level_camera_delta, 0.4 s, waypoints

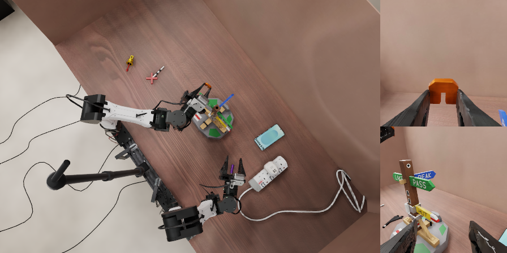R 182 1187 35, 13 -5 99, 99 8 -13, 50. L 61 1055 308, 60 0 80, 78 24 -58, 27. Camera 1406, 0 99 15, 100 0 0

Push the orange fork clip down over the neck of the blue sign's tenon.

R500500500500500500501 L502555452488510492490
